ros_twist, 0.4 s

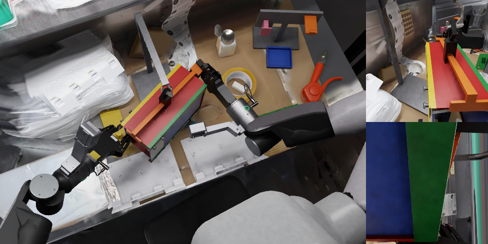R 469 -169 181, 99 12 -2, 3 -8 100, 20. L 420 93 149, 32 -81 -49, -93 -36 -1, 27. Camera 135 75 1077, 24 -13 -96, -49 -87 0

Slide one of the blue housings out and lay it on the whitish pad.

right_twist: {linear: {x: 0.000, y: 0.000, z: 0.000}, angular: {x: 0.00, y: 0.00, z: 0.00}}
right_gripper: {position: 0.000}
left_twist: {linear: {x: 0.007, y: -0.019, z: -0.011}, angular: {x: 0.00, y: 0.00, z: 0.00}}
left_gripper: {position: 0.027}
